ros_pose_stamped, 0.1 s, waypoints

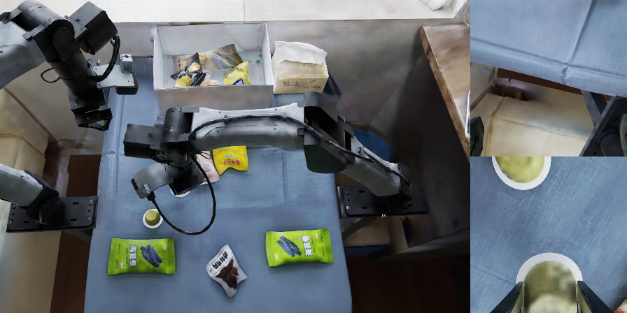R 42 91 57, -10 14 -98, 87 50 -2, 36. L 187 250 174, 0 0 -100, -96 -28 0, 97. Camera -225 -27 860, 38 -2 -92, -4 -100 0
right_pose: {position: {x: 0.0420, y: 0.0909, z: 0.0574}, orientation: {x: -0.499, y: -0.862, z: -0.037, w: 0.080}}
right_gripper: {position: 0.0361}
left_pose: {position: {x: 0.1871, y: 0.2498, z: 0.1739}, orientation: {x: 0.801, y: -0.599, z: -0.001, w: 0.001}}
left_gripper: {position: 0.0975}

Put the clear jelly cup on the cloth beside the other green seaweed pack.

right_pose: {position: {x: 0.0432, y: 0.0906, z: 0.0687}, orientation: {x: -0.502, y: -0.859, z: -0.051, w: 0.085}}
right_gripper: {position: 0.0310}
left_pose: {position: {x: 0.1871, y: 0.2498, z: 0.1739}, orientation: {x: 0.801, y: -0.599, z: 0.000, w: 0.001}}
left_gripper: {position: 0.0982}
